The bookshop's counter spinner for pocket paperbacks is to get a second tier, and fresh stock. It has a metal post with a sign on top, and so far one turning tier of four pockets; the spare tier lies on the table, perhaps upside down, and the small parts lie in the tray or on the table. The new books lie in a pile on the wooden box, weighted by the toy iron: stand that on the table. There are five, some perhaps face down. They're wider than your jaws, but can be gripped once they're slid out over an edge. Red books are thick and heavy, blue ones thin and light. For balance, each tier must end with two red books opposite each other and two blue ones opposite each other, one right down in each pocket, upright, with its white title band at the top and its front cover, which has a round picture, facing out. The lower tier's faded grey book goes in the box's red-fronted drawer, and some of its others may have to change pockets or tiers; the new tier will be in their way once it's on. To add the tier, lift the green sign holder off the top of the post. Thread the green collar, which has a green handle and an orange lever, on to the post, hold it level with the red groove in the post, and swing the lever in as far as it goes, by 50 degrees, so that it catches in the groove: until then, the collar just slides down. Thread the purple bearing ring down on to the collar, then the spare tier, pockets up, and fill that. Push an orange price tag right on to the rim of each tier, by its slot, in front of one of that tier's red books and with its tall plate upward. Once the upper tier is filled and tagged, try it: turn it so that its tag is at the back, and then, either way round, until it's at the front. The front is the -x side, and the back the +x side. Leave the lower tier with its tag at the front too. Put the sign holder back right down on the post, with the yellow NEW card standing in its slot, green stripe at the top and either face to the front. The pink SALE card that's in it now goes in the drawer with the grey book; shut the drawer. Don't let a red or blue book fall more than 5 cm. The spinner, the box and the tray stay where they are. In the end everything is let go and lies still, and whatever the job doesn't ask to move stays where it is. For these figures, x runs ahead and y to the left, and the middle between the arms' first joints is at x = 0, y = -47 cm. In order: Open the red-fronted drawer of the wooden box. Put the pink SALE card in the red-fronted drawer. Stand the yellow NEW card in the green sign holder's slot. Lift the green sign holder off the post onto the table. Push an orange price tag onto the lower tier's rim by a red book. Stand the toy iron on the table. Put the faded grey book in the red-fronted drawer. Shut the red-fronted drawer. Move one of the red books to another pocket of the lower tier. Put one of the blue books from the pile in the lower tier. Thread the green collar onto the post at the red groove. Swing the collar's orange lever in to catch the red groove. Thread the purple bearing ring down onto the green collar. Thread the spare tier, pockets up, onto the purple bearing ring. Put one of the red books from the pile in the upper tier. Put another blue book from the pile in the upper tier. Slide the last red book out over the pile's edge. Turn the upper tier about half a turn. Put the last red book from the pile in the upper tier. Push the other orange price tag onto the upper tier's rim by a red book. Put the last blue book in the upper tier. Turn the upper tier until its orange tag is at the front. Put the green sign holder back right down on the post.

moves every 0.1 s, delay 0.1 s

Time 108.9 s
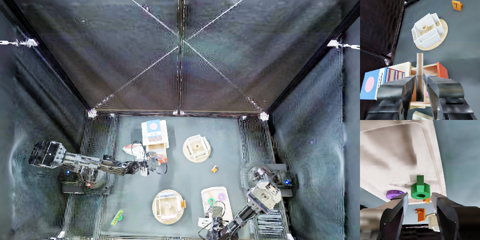C563 R550804264509577563401499515030 L475768333559565549489447584010

L495526515
L493535520
L492537521
L492533518
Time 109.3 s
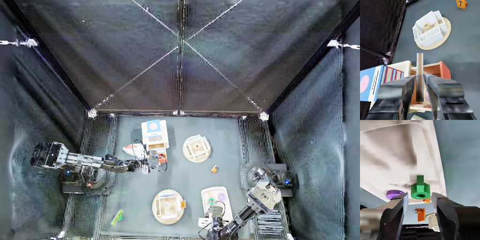C563 R550804264509577563401499515030 L475774338560563549486448584010

L493529514
L493521509
L493518507
L493518507
